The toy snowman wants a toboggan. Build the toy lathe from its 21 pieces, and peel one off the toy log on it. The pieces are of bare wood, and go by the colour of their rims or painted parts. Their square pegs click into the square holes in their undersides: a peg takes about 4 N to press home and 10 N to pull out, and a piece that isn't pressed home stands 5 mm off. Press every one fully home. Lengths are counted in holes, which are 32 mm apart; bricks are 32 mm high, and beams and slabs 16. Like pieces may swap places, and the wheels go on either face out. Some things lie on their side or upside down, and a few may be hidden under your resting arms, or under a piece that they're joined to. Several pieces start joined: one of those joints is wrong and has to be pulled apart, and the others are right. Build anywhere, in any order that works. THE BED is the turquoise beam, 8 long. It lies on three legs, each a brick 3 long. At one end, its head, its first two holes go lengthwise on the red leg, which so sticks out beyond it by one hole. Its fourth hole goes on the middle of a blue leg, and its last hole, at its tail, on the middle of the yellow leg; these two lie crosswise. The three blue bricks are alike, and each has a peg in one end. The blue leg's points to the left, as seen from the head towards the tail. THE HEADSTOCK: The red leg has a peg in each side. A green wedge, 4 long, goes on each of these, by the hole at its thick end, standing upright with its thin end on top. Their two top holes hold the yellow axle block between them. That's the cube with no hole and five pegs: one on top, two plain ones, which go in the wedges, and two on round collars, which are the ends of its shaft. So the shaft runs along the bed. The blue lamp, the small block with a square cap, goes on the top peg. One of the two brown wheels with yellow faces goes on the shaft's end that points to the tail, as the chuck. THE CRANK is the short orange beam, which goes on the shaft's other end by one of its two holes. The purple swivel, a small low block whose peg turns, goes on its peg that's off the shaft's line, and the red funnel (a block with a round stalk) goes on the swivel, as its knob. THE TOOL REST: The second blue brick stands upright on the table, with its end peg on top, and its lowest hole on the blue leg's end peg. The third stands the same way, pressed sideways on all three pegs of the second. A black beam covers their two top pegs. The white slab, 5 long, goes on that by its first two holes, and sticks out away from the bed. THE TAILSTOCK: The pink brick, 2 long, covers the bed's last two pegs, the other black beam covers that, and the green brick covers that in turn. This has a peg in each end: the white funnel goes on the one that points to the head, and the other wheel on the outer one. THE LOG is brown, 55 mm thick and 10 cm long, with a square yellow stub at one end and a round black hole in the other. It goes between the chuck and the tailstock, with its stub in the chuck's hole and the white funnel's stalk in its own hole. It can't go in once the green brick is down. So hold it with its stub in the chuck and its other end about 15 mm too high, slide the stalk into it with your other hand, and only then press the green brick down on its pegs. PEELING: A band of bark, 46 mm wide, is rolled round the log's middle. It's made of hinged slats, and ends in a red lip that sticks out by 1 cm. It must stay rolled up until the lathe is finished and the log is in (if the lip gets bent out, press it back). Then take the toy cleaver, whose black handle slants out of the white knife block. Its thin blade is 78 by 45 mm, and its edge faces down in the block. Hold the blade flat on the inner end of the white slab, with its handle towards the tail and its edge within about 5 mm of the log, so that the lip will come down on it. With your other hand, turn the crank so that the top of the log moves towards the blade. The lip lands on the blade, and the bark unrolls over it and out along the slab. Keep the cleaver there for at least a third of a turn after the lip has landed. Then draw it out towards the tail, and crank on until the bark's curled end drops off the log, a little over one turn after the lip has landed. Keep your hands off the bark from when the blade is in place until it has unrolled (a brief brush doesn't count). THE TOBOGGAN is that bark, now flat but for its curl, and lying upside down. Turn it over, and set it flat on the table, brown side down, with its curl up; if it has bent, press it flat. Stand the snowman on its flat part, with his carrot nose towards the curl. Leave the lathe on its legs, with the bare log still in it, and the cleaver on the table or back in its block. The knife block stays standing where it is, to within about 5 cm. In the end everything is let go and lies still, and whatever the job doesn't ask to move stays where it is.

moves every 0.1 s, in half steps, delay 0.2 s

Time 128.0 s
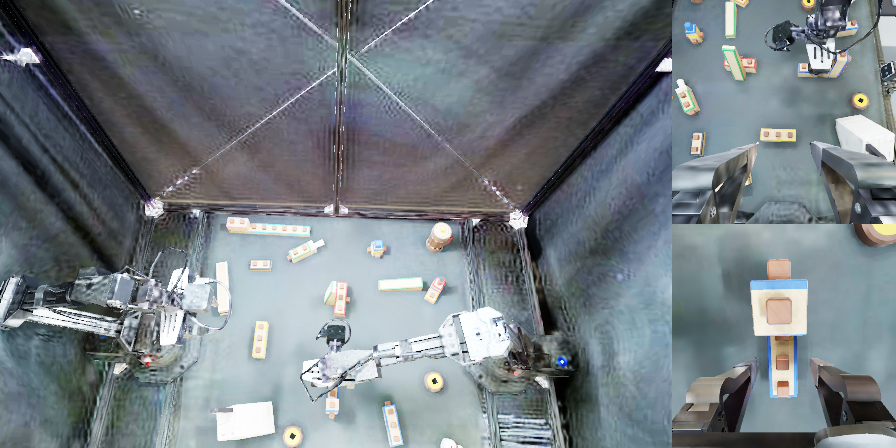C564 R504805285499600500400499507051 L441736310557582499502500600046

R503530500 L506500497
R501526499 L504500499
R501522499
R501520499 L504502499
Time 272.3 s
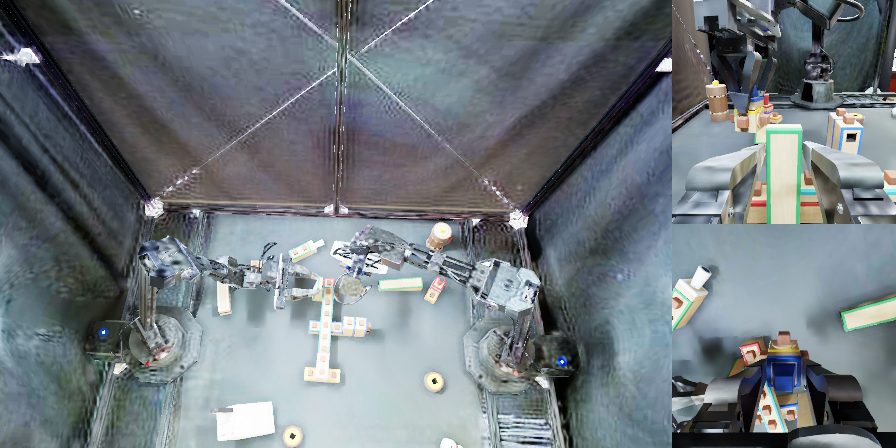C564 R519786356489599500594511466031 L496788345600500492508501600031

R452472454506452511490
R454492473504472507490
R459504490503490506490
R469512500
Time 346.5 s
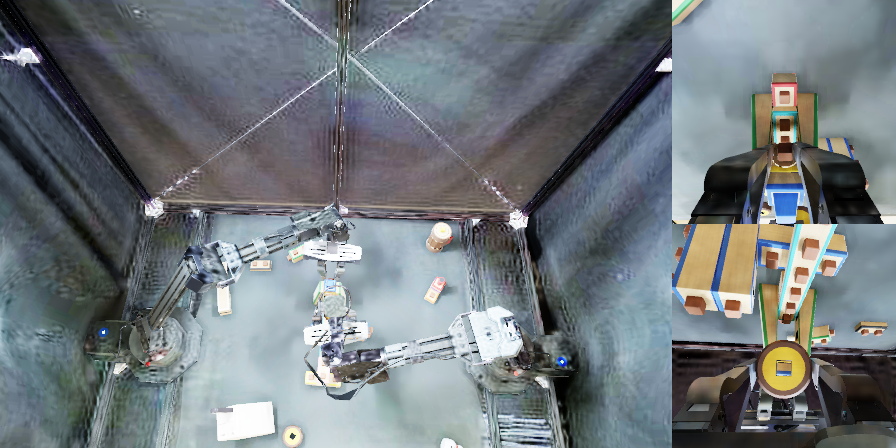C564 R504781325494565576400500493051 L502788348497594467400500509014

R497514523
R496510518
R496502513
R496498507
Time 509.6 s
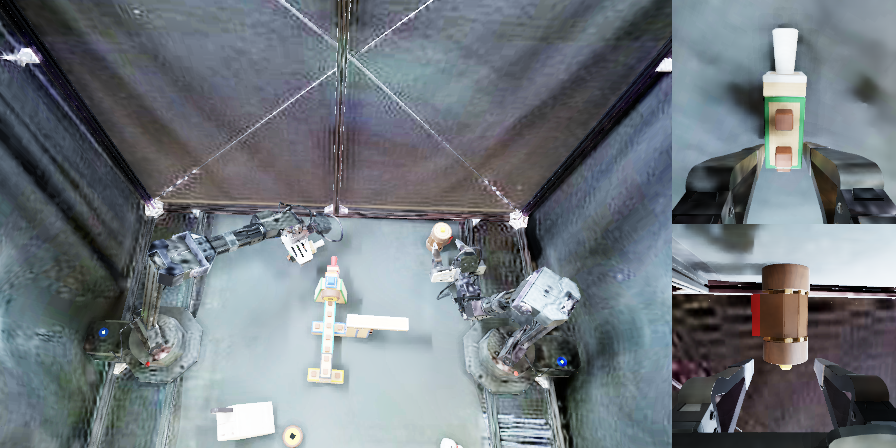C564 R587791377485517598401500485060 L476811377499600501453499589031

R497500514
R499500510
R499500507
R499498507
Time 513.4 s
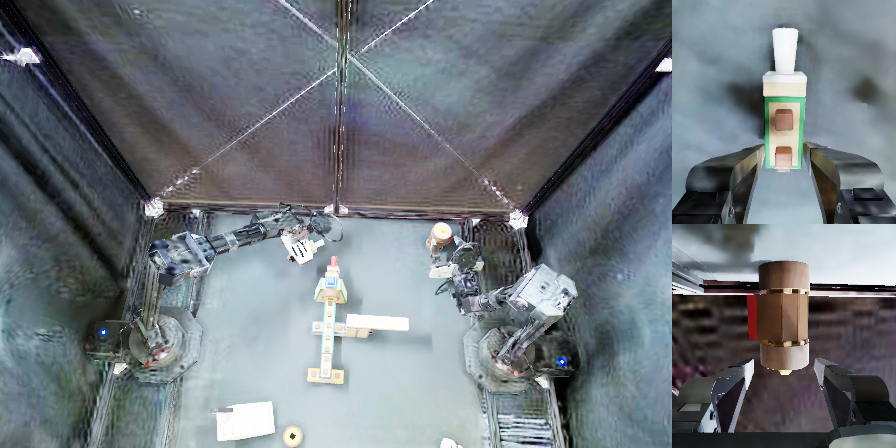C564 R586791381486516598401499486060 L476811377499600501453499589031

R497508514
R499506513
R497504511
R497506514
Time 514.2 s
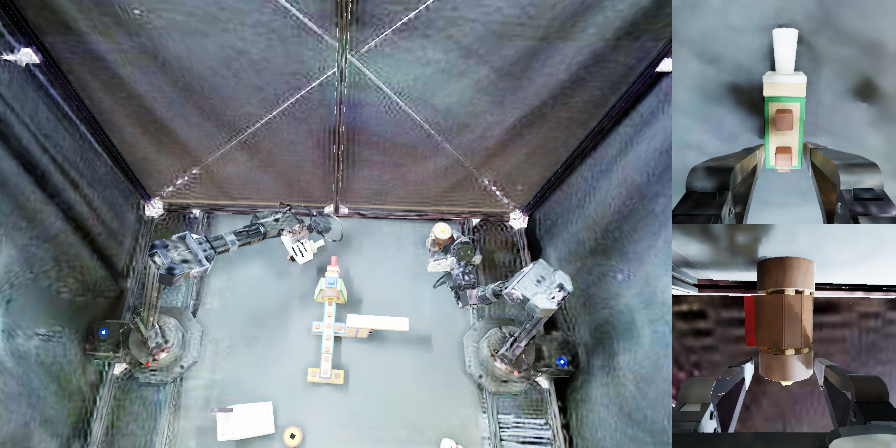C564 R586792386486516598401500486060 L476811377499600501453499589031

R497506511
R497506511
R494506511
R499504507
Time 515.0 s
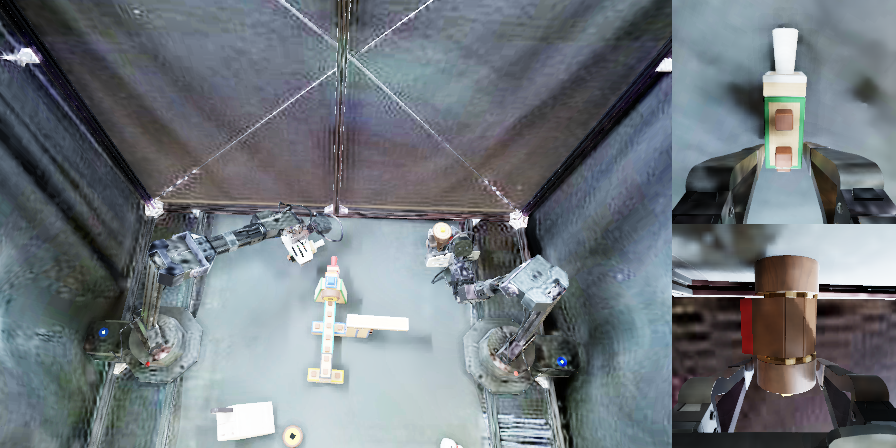C564 R586793389486516598401500486060 L476811377499600501453499589031

hold
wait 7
R500500500500500500460
R501500501500500500460
R501500499499500499460
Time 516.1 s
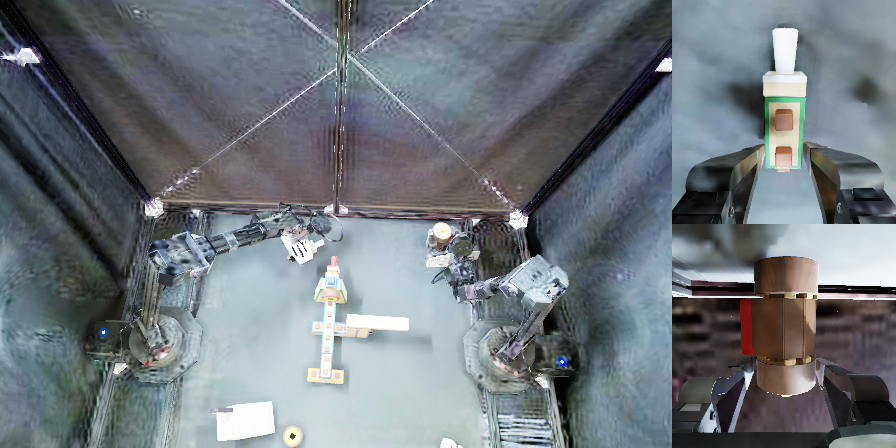C564 R585793389486516598401499485057 L476811377499600501453499589031

R501500501500502500460
R501498501500502500460
hold
hold
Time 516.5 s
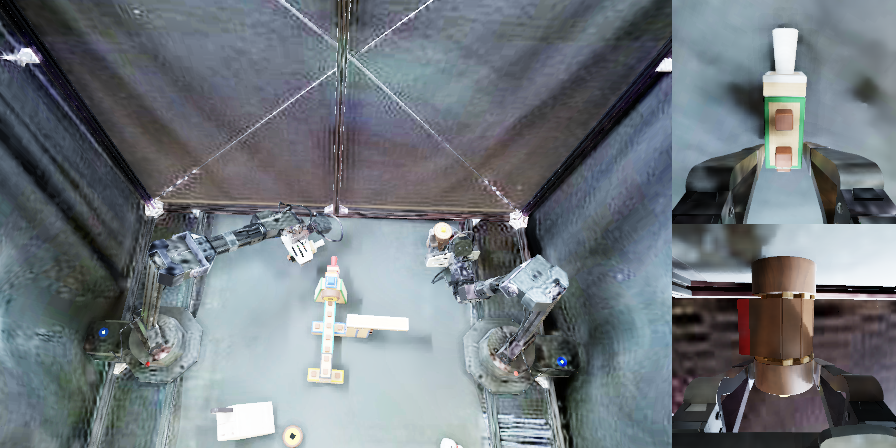C564 R586793389486517598401499486054 L476811377499600501453499589031

hold
hold
R499488499 L500486500
R499476499 L500472500
R489454503500498503490 L501438496501492496490
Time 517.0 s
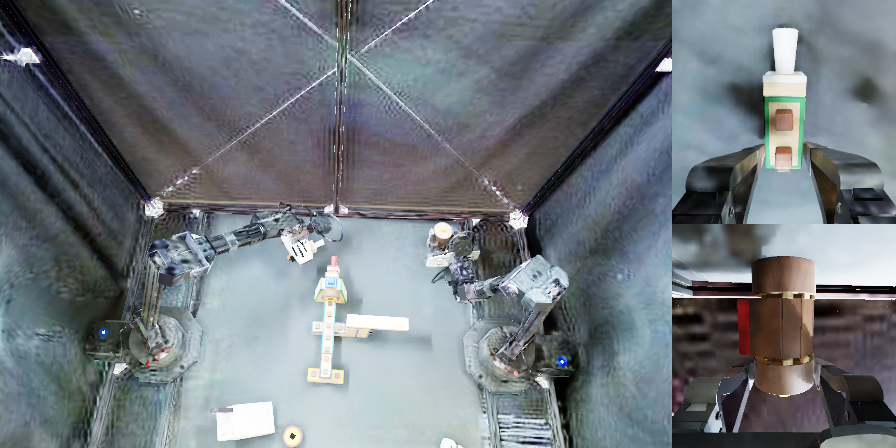C564 R586793389486517598401499486054 L476811377499600501453499589031

R477438506500494508490 L504404496506486492490
R424440516491486525490 L504366484510468485490
R378452525486478540490 L502346473513456482490
R346458520481474544490 L495340460513450479490
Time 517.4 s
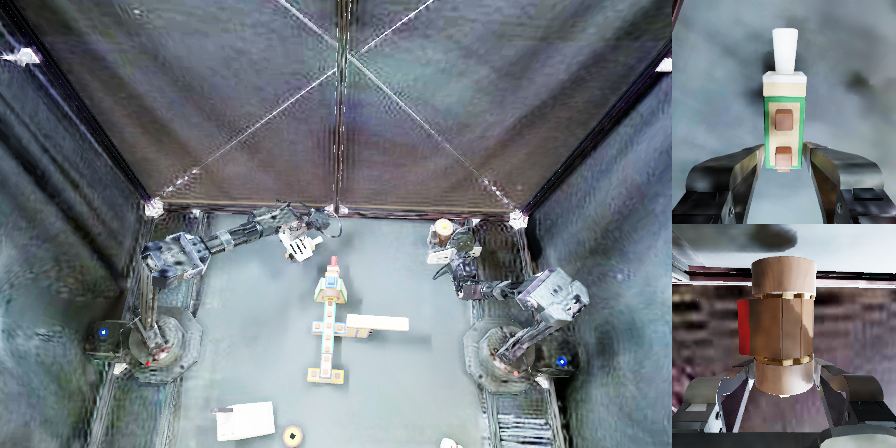C564 R584786390485519597401496485054 L475803376500600501447499585031

R340454514480472545490 L486344455510450479490
R340448503478472544490 L473350450507448476490
R343444495477470539490 L462358445506448477490
R345438482477470537490 L454364439503448475490
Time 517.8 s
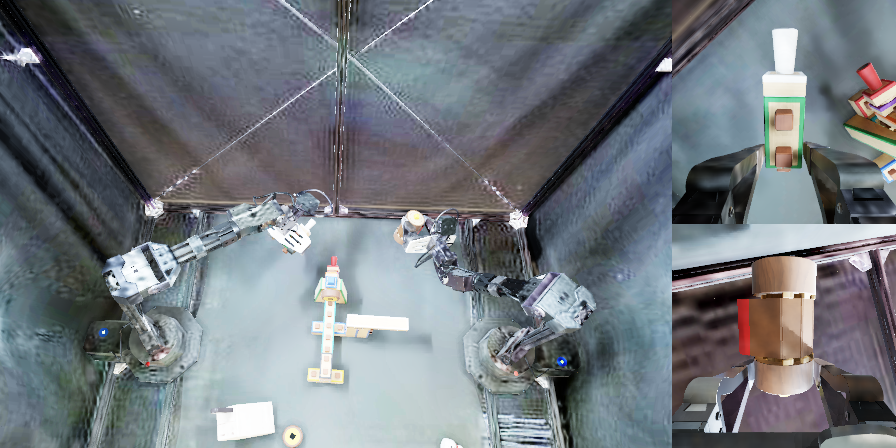C564 R559780393466525591409468474054 L474776370510599509422502563031

R349434475477470534490 L450372435500448475490
R353428462476470532490 L469386415496458473490
R357422455474470531490 L489398401493470473490
R365414445474470528490 L523420381490490476490
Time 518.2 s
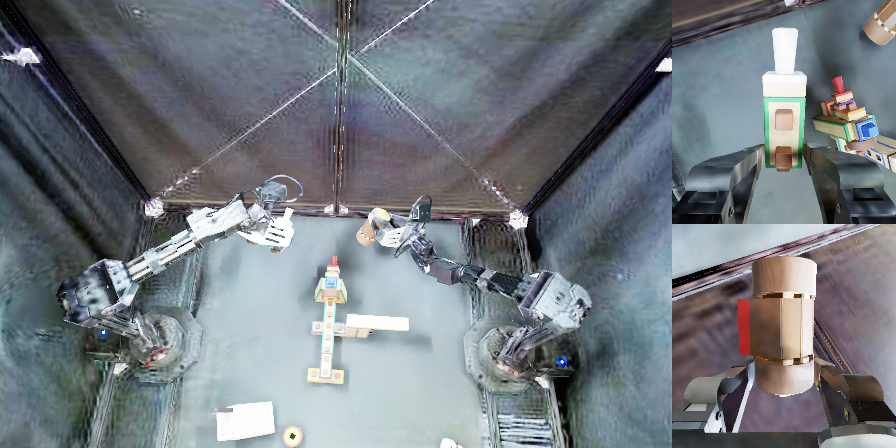C564 R533771390445529578424443468054 L467752359522596516407516533031

R370412437474470525490 L546434376490504476490
R377412427472470522490 L553446369487514479490
R380412416469468520490 L550448366486518480490
R393440406459468510490 L543448365485518482490
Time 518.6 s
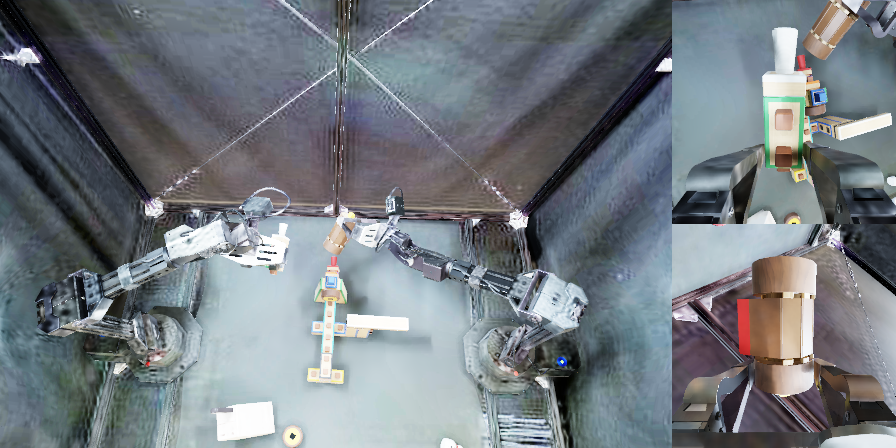C564 R510760380428532561441426469054 L471739339535593512408532524031

R403464396452468500490 L535448359485518482490
R429504402451472484490 L525450357482518484490
R448530408454474473490 L518454356482518487490
R471542414452478466490 L525486363480512500490
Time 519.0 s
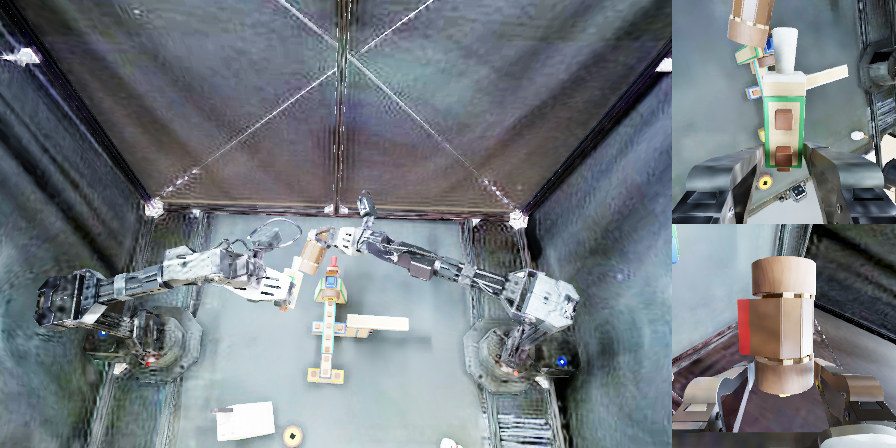C564 R492754363417544536449416484054 L478730315545589499415544529031

R485544416451482461490 L539522369482506513490
R502540419454486456490 L556578403490494530490
R509536418456488453490 L563612433498488538490
R522530422461492452490 L563634455504482541490
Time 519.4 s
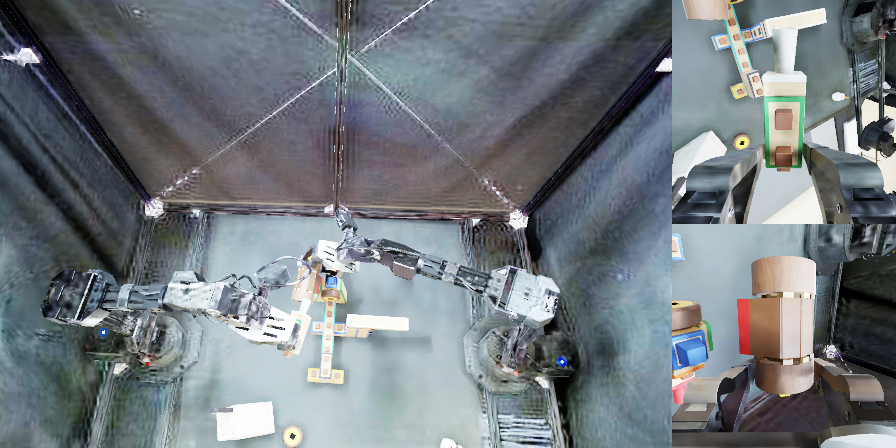C564 R488765348428569507431428504054 L483729291544589486416546527031

R530524428464494449490 L558638465507480541490
R541518434468498445490 L547642468510480541490
R550512440471498442490 L538644468512482541490
R547514451478500449490 L527638470512484535490
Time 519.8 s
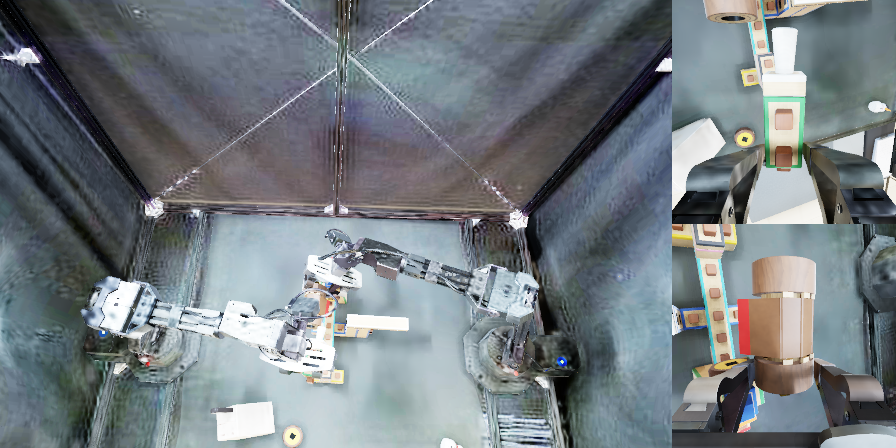C564 R493774334455588483411458518054 L493751282523597490404524517031

R543520461483500457490 L519632476514484531490
R524524479493500476490 L510596485510492518490
R509522492500500492490 L504564493506496509490
R499516496 L501538499
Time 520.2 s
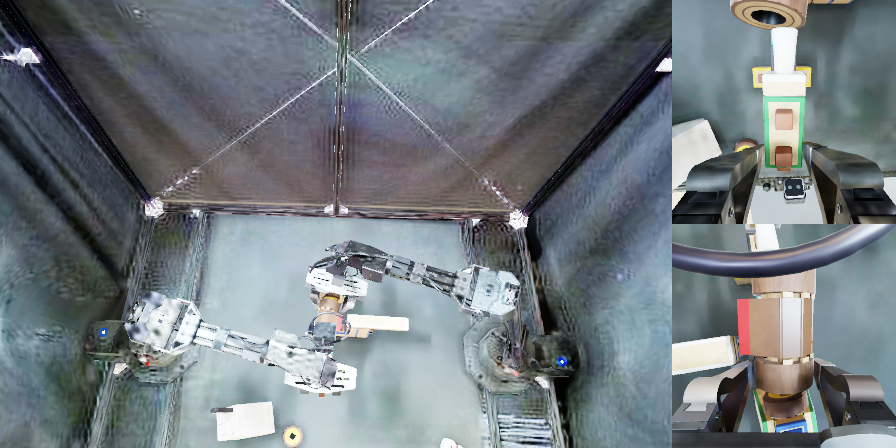C564 R502780326484594469403491522054 L497774277503600498400503507031

R500518497 L496534501
R499508496 L494524503
R500500494 L493518501
R500494494 L494512503
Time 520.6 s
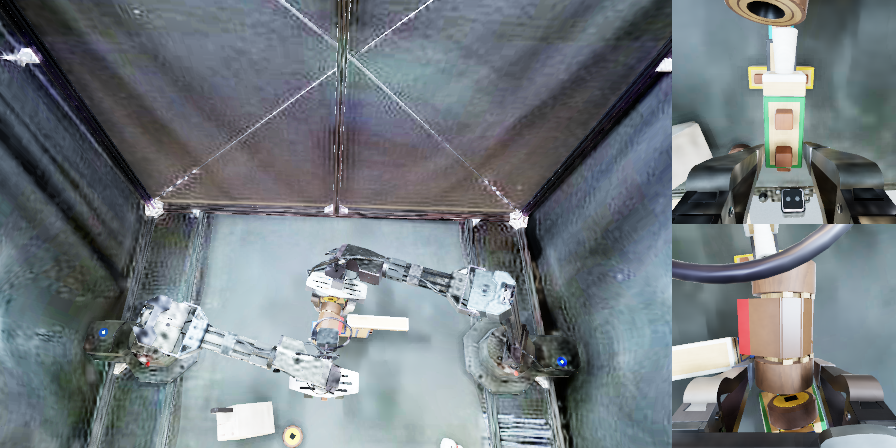C564 R502785325486594469403493523054 L499780277502600499400502506031

R500494497 L494512503
R500492497 L493512501
R500494497 L493510501
R500494497 L494510503
R500492497 L493510501
R500492497 L493510501
R500492497 L493510501
R500492497 L494510503
R500494497 L494510503
R501494499 L494508500
R501494499 L496508501
R500492500 L496508501
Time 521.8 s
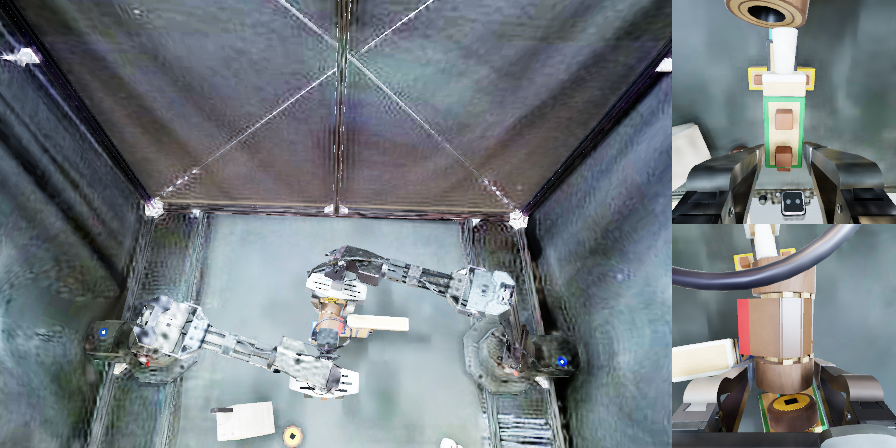C564 R502786325486594469403493523054 L499781277502600499400502506031

R499492499 L496506501
R499492499 L496506501
R500492500 L496506501
R500490500 L496506501
R499492499 L496506501
R499492499 L496506501
R500492500 L496504501
R500492500 L497504500
R499492499
R500492500
R500500500 L497504500
R499506501500498503490 L497502500
R499512501 L497502500
R500514503
R499516504499498499490
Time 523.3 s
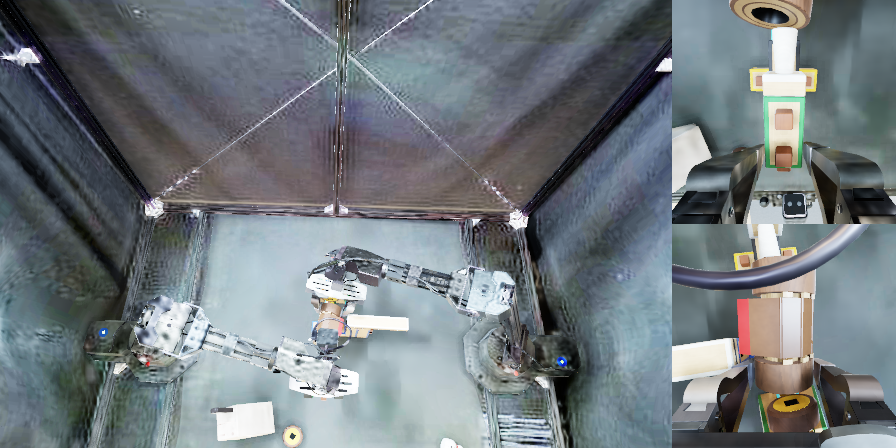C564 R502786325486594470403493522054 L498782277501600500400501506031

R499518504
R500514503
R499504504
hold
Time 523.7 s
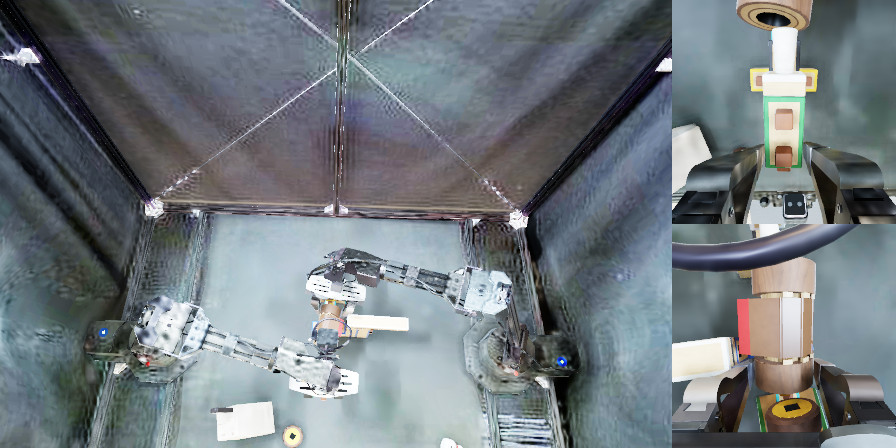C564 R502789325487594469402493520054 L498782277501600500400501506031

R500502503
R499502504
R499502504
hold
R499498504
R499498504
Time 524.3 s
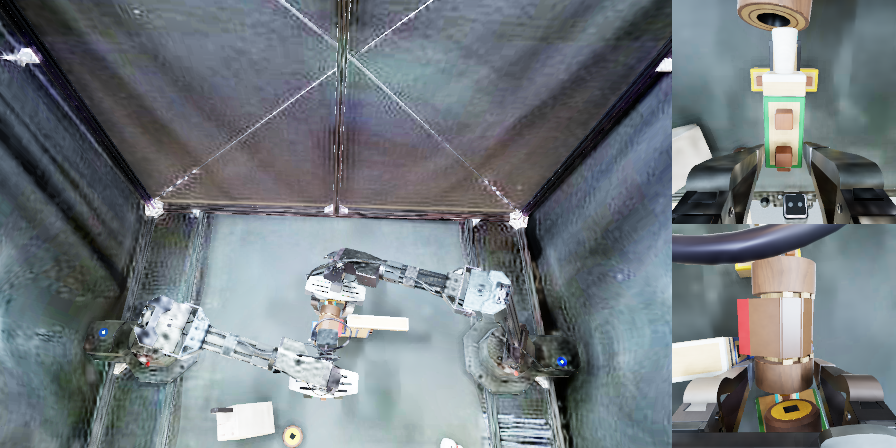C564 R502790325487594469402493520054 L498782277501600500400501506031

R499498504
R501500504
R501500504
R501500504
R499498504
hold
hold
hold
R501500504
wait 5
R500498506
R503498509501502501490
R503500514
R504498516500504500490
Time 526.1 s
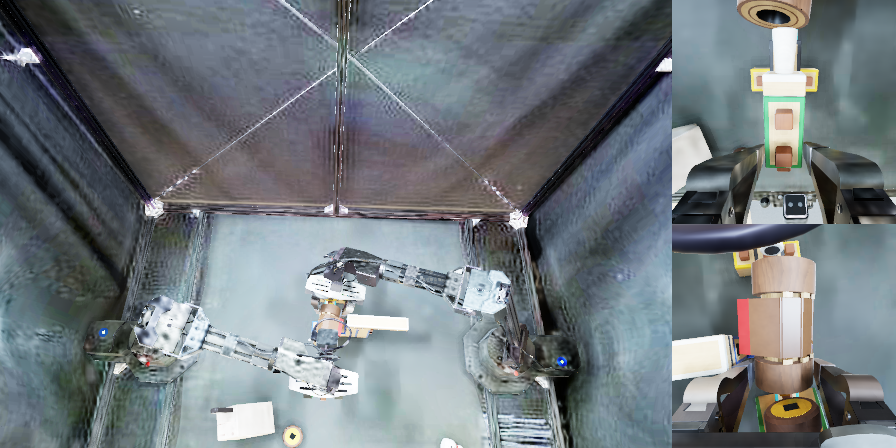C564 R502790326487594469402493520054 L498782277501600500400501506031

R504496516
R504498516500504500490
R501498516
R504498518500504500490
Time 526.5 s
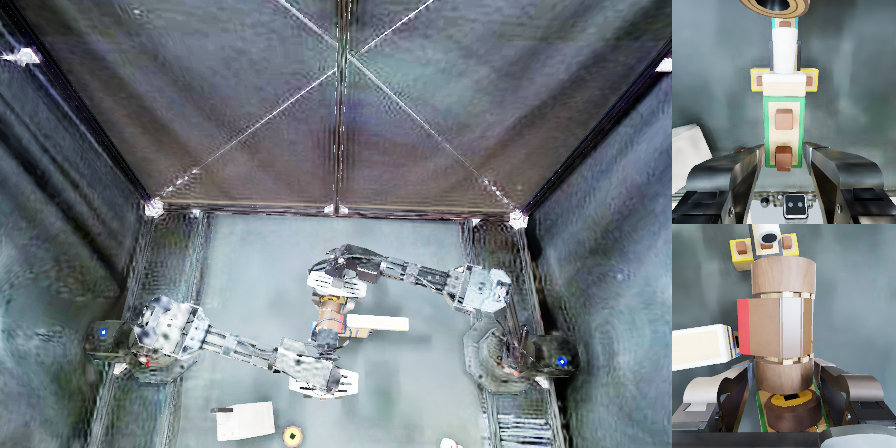C564 R502790328486594469403493522054 L498782277501600500400501506031

R506498523500506500490
R507498527500506500490
R500500500500500500490
R500500500
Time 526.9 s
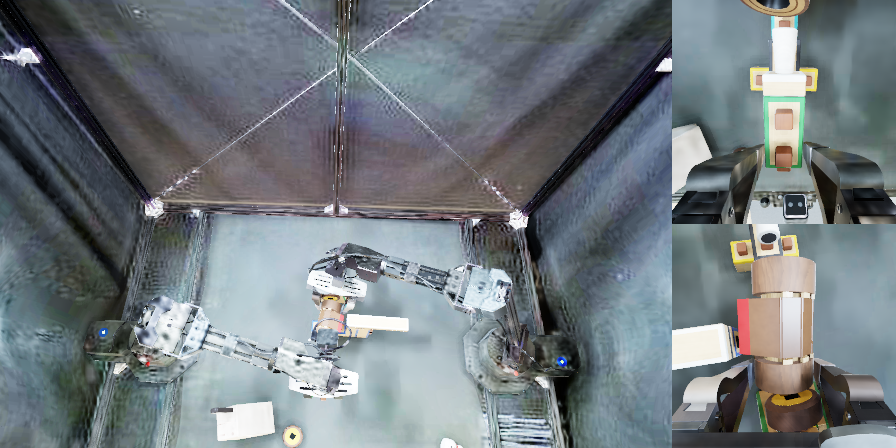C564 R503790328486594468403493523054 L498782277501600500400501506031

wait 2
R497496506
R494494511504500499490
R490488515
R489486520507502501490
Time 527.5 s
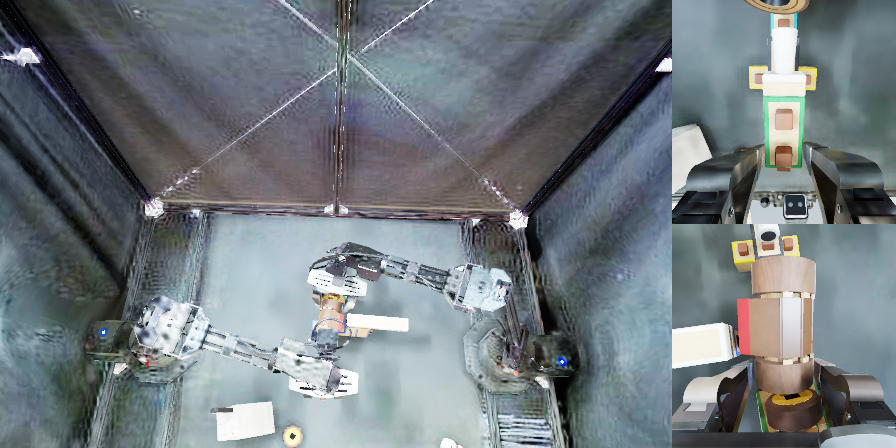C564 R503790329486594468403493523054 L498782277501600500400501506031

R489486517507502501490
R489486514
R490488510
R489490506
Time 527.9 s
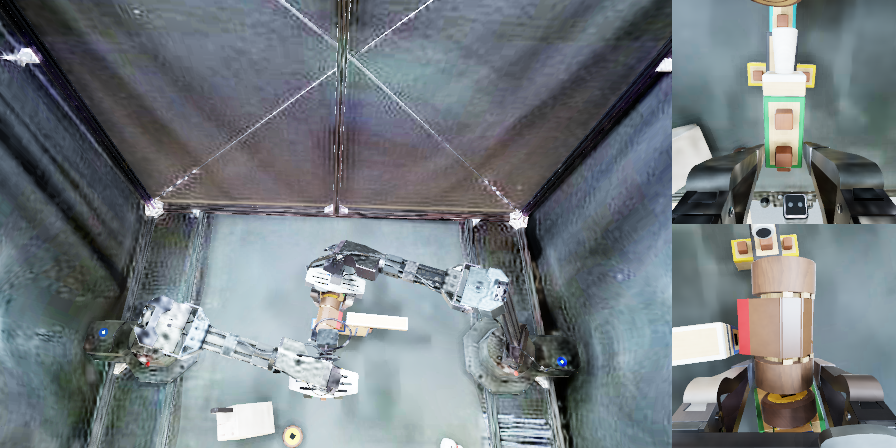C564 R502788330486595470403493522054 L498782277501600500400501506031

R491492506501496501490
R497492506501490501490
R497492506500488503490
R499494507500488503490
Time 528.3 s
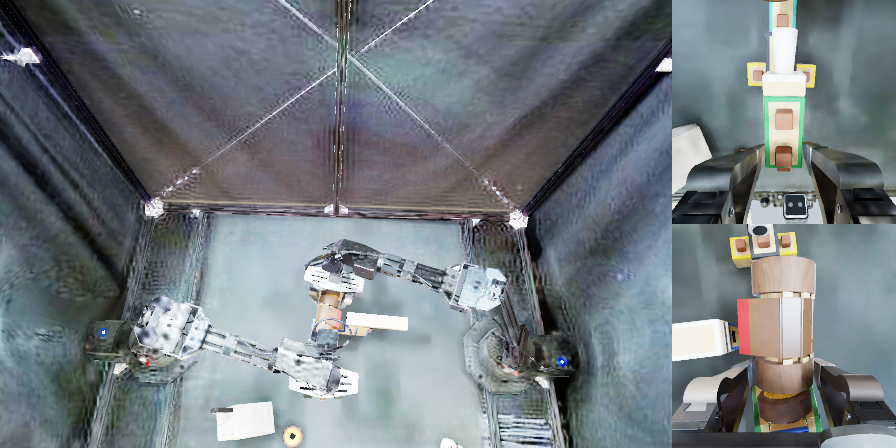C564 R501788331488595471402494521054 L498782277501600500400501506031

R499494507501486501490
R500494508501486501490
R499496507501492501490
R500498508
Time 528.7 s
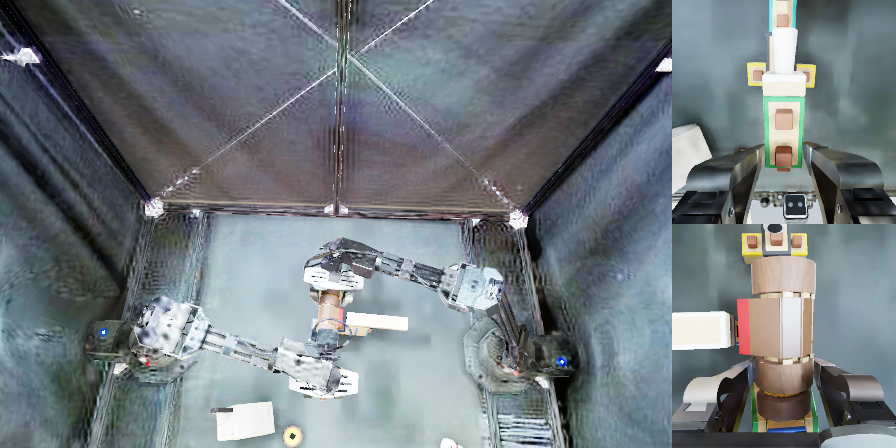C564 R502788331490595469401494512054 L498782277501600500400501506031

R499502507
R500502506
R503504506
R504506504
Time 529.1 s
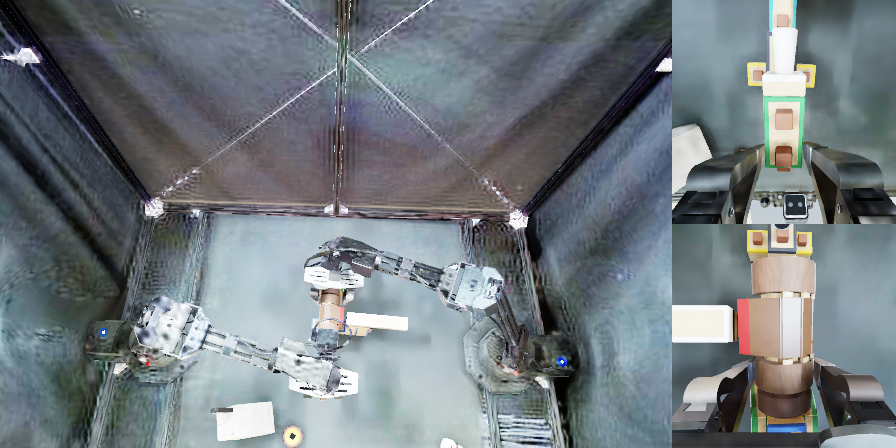C564 R502788332491595469401493510054 L498782277501600500400501506031

R504504504
R504504504
R504504507
R506504506
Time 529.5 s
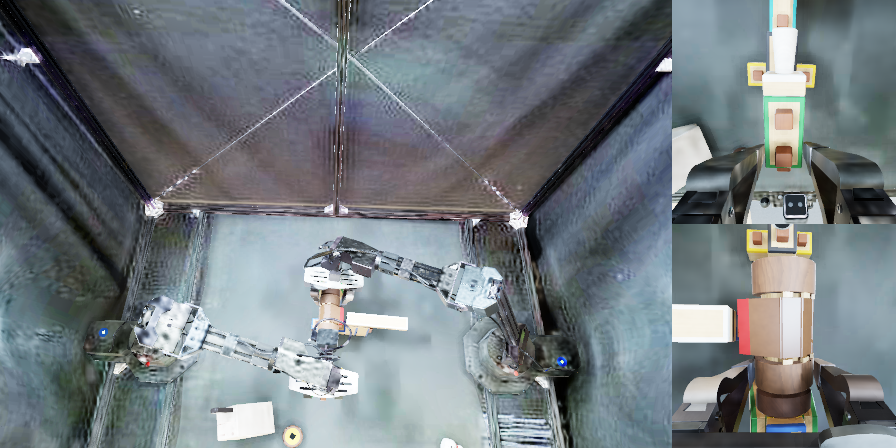C564 R502789332490595469401493509054 L498782277501600500400501506031

R503502506
R503502506
R504504507
R504504507
R504504507
R503502506
R503502506
R503504506
R503504506 L499502513500502500490
R503504506 L498502524
R503504506 L500500528
R503504506 L501494524500502497490
R503504506 L503490520
R503504506 L501488518
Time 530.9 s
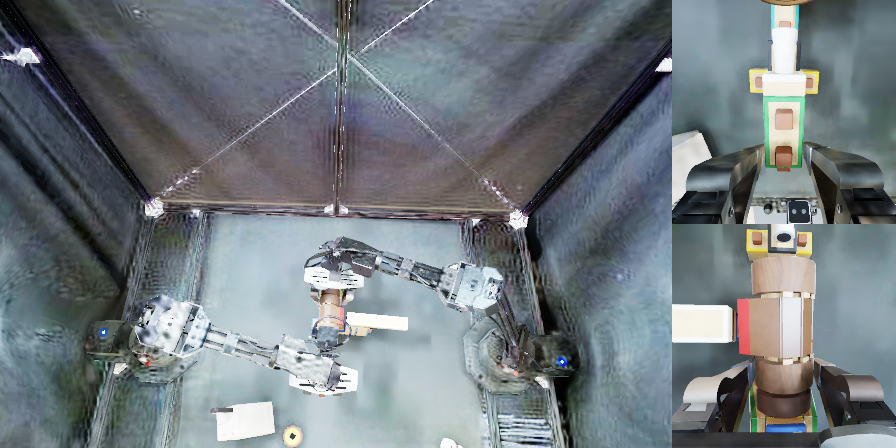C564 R502789332490595469401493509054 L497784279499600500400499507031

R503504506 L503486520
R503502506 L501486524
R506504506 L503484525499502496490
R506502506 L503486523
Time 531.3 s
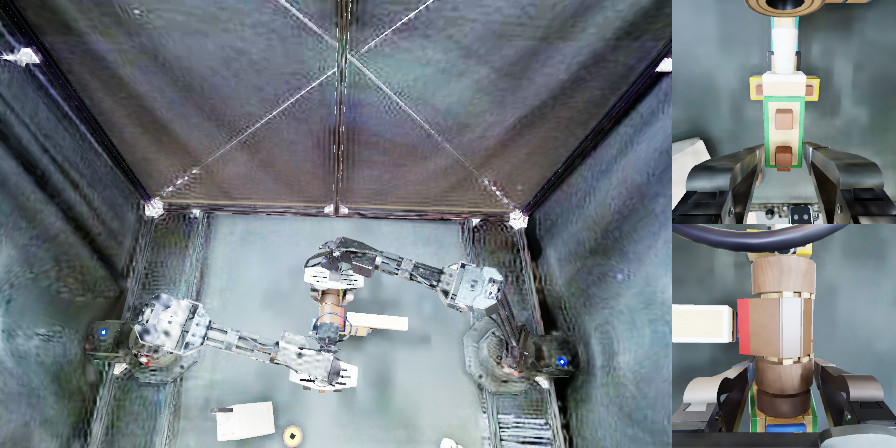C564 R502789332490595469401493509054 L497785281499600500400499508031

R503502506 L504486518
R504504504 L501486510
R503502506 L500486506
R504502504 L500486506
